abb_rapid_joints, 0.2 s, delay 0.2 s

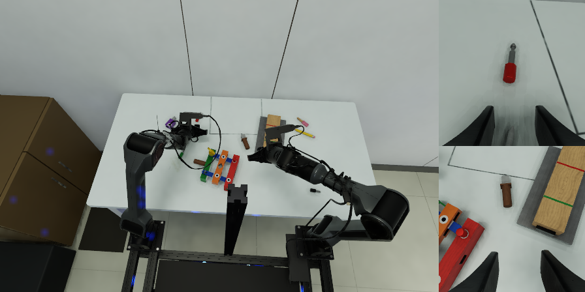R joints 48 74 -49 -32 41 54, 273 -123 191, 55 14 -82, 24 -97 0, 37. L joints -16 120 -57 -9 -20 -3, 476 173 36, 74 -19 -65, -13 -98 13, 35. Camera -179 21 1016, 49 3 -87, 4 -100 -1
T_ROB_R: MoveAbsJ [48.2,74.4,-49.0,-31.9,41.2,53.6], vmax, fine, tool0;
T_ROB_R: g_MoveTo 36.7;
T_ROB_L: MoveAbsJ [-16.1,119.6,-57.0,-9.0,-20.4,-3.3], vmax, fine, tool0;
T_ROB_L: g_MoveTo 35.1;

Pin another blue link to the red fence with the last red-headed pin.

T_ROB_R: g_MoveTo 36.9;
T_ROB_L: MoveAbsJ [-14.7,120.8,-57.1,-4.8,-26.9,3.7], vmax, fine, tool0;
T_ROB_L: g_MoveTo 36.1;
